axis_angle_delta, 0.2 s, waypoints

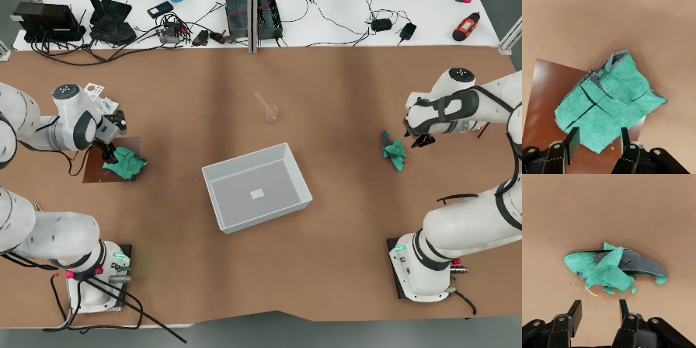R 409 -572 102, 1 0 -100, 95 30 1, 47. L 378 531 82, -1 0 -100, -95 -30 1, 48. Camera -236 19 1145, 44 -2 -90, -3 -100 1

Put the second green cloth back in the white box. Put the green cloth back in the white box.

right position: 0.1 0.3 -1.4; rotation: 0.40 -0.89 -0.22 0.3; gripper: 4.6
left position: 0.1 0.0 -1.6; rotation: -0.32 -0.91 0.25 0.1; gripper: 4.7
